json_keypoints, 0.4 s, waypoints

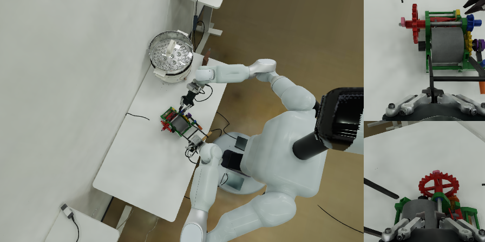R 524 -86 164, 21 70 -68, 91 -40 -12, 18. L 402 61 175, 39 -18 -90, -43 -90 -1, 6. Camera 390 213 1336, 9 -21 -97, -93 -37 0
{"right": {"points": [498.6, -169.8, 246.0, 506.9, -78.3, 166.6, 541.2, -93.2, 161.9]}, "left": {"points": [354.5, 83.3, 283.2, 396.2, 49.8, 175.0, 407.3, 73.0, 175.2]}}

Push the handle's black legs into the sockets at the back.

{"right": {"points": [595.8, -146.1, 209.0, 594.0, -99.5, 96.9, 627.0, -115.2, 95.8]}, "left": {"points": [354.4, 83.3, 283.2, 397.4, 52.4, 175.1, 406.1, 70.4, 175.2]}}
